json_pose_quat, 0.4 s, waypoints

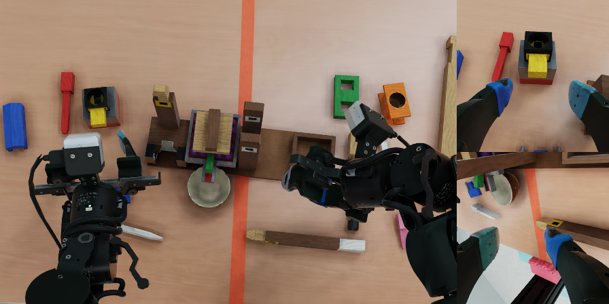R 240 -84 118, 12 59 -80, -18 -78 -60, 38. L 311 189 68, 90 11 -41, 12 -99 -1, 51. Camera 44 4 914, 29 1 -96, 3 -100 0
{"right": {"position": [0.240, -0.084, 0.118], "rotation": [0.316, -0.943, 0.105, -0.031], "gripper": 0.038}, "left": {"position": [0.311, 0.189, 0.068], "rotation": [0.035, -0.839, -0.047, -0.541], "gripper": 0.051}}

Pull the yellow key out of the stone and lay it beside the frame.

{"right": {"position": [0.239, -0.084, 0.118]}, "left": {"position": [0.343, 0.196, 0.056], "rotation": [0.038, -0.840, -0.052, -0.538], "gripper": 0.050}}
